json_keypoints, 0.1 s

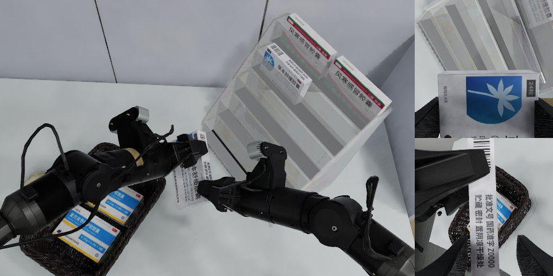R 234 -41 287, 41 72 -56, 23 -68 -70, 43. L 303 9 283, 50 -61 -61, -4 -72 69, 72. Camera -20 -7 897, 50 -3 -86, 1 -100 4
{"right": {"points": [184.2, -127.0, 354.2, 226.6, -19.2, 309.5, 241.3, -61.8, 265.3]}, "left": {"points": [243.6, 82.1, 356.6, 301.8, -24.5, 314.7, 305.1, 41.6, 251.4]}}

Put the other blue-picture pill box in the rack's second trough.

{"right": {"points": [189.4, -119.5, 353.0, 232.2, -10.9, 310.3, 248.1, -53.7, 265.5]}, "left": {"points": [243.5, 82.2, 356.5, 301.7, -24.0, 314.3, 305.1, 41.1, 251.8]}}
